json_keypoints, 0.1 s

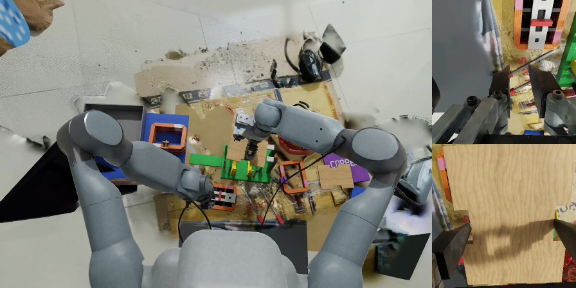R 481 -86 287, -6 13 -99, 98 -15 -8, 84. L 279 34 240, -1 -26 -97, 100 -4 0, 19. Camera 71 31 1518, 33 1 -95, 6 -100 1
{"right": {"points": [488.5, -100.8, 406.1, 429.7, -77.7, 291.7, 531.9, -93.4, 283.0]}, "left": {"points": [280.6, 64.5, 355.8, 298.8, 32.9, 239.9, 259.8, 34.4, 239.9]}}

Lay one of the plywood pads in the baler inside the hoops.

{"right": {"points": [498.8, -79.0, 349.9, 464.5, -71.2, 230.9, 527.4, -76.4, 229.2]}, "left": {"points": [280.5, 64.5, 355.8, 298.9, 32.9, 239.9, 259.6, 34.4, 239.9]}}
